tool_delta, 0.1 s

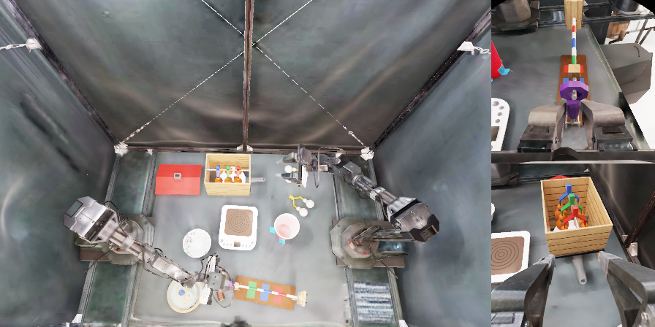R 149 1011 466, -90 41 14, 15 0 99, 44. L -28 1105 54, 80 58 -14, -18 0 -98, 13. Camera 1233, 2 90 43, 100 -2 0

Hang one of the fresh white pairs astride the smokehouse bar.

R500500500500500500501 L502501498500500500487
